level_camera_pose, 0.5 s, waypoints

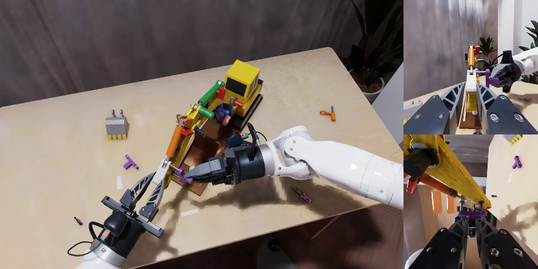R -23 631 286, -98 3 -20, 3 100 3, 12. L -99 633 278, 51 -9 86, 86 3 -50, 20. Camera 819, 0 84 54, 100 0 0
R494658321402503480503600503012 L475658320551491586586503450020

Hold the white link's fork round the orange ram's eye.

R493658322402503480502600504000 L475658320551491586586502449000
